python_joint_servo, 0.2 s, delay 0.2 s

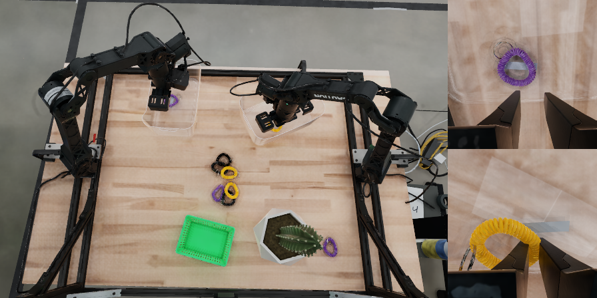R joints -32 110 71 -53 0 32, 173 -184 30, -2 -2 -100, 44 -90 1, 7. L joints 45 111 86 -66 0 48, 246 210 89, -1 1 -100, -100 7 2, 18. Camera -214 21 981, 29 -1 -96, 1 -100 1
right.servo_j([-0.550, 1.925, 1.245, -0.932, -0.002, 0.558])
right.gripper.move(0.007)
left.servo_j([0.778, 1.939, 1.497, -1.160, -0.002, 0.831])
left.gripper.move(0.018)

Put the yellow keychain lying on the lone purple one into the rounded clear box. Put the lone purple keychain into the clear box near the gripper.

right.servo_j([-0.549, 1.896, 1.298, -1.022, -0.002, 0.559])
right.gripper.move(0.022)
left.servo_j([0.718, 1.920, 1.681, -1.374, 0.001, 0.760])
